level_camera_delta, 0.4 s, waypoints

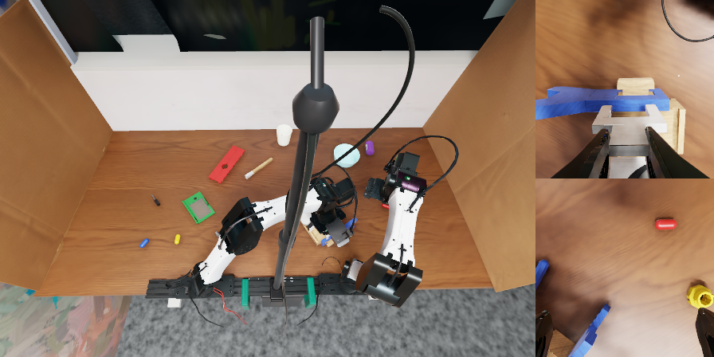R 396 775 436, 16 91 39, 92 0 -40, 84. L 226 856 343, 32 94 -14, -85 22 -48, 19. Camera 995, 1 84 55, 100 -1 0

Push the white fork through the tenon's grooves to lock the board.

R500500500 L498507494497501502486
